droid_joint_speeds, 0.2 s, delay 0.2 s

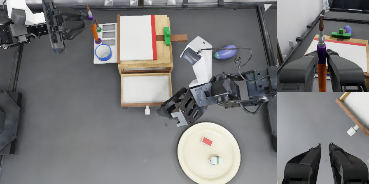R joints -1 -8 39 5 13 45, 4 -43 169, 0 72 -69, 64 -53 -56, 11. L joints 53 -3 57 46 -57 -24, 233 138 197, 28 -96 -9, -96 -28 -2, 11. Camera -116 8 679, 30 1 -95, -1 -100 -1

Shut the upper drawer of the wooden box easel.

[0.30, 0.29, -0.37, -0.92, 0.74, 1.12, 0.84, 0.00, 0.00, 0.00, 0.00, 0.00, 0.00, 1.00]
